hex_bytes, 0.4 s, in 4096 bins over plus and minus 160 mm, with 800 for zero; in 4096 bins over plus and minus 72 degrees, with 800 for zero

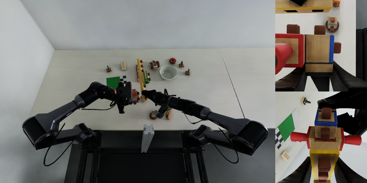R 40 691 364, -85 27 45, -36 -92 -15, 31. L -49 721 342, 50 85 17, 6 16 -99, 31. Camera 934, 0 88 48, 100 0 0

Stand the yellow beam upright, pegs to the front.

7FA7F37FD800800800FFF8197E77F67ED7D0840FFF
